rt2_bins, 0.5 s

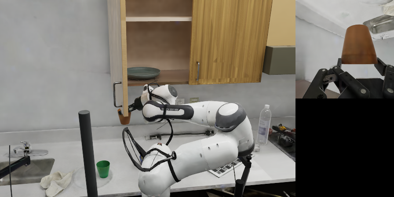R 532 -33 383, 71 51 -48, -60 80 -4, 77. Camera -786 341 907, 88 -35 -32, -36 -93 0

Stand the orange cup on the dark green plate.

0 129 95 216 128 128 113 150
